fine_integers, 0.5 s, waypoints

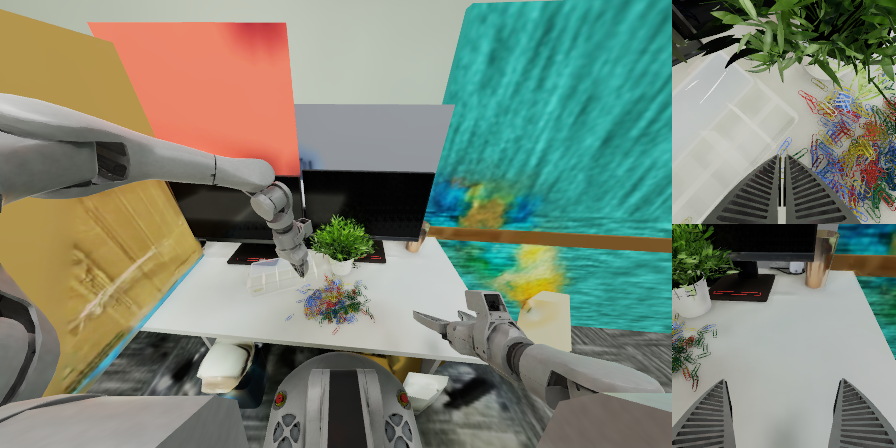R 198 -264 106, 74 3 -67, 2 -100 -2, 119. L 378 148 80, 19 -11 -98, -51 -86 0, 4. Base. Camera -122 29 603, 85 -1 -52, 0 -100 0
19774,-26449,10583,-28476,-198,-12724,11900,37808,14806,8024,29599,-8049,3230,385,0,0,0

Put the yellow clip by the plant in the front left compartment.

19776,-26443,10581,-28489,-188,-12728,11900,34081,29329,7935,26520,-16337,507,219,1,-2,1
